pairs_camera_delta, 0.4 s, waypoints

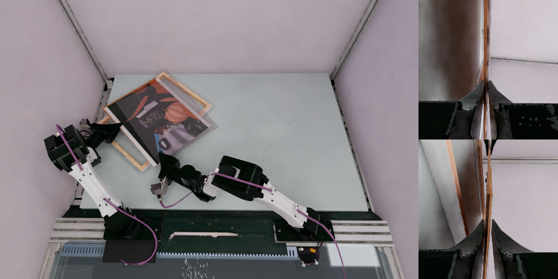R -198 69 1016, -87 -39 30, -6 -53 -85, 7. L -400 -65 1108, 48 -72 51, 0 -58 -82, 4. Camera 970, -4 -49 -87

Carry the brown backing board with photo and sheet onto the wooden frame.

R: position x=-1 y=+1 z=+12 rotation rx=-3.8 ry=+10.1 rz=-3.9 grip=+21 | L: position x=-3 y=+3 z=+11 rotation rx=-14.5 ry=-13.0 rz=+7.9 grip=+24
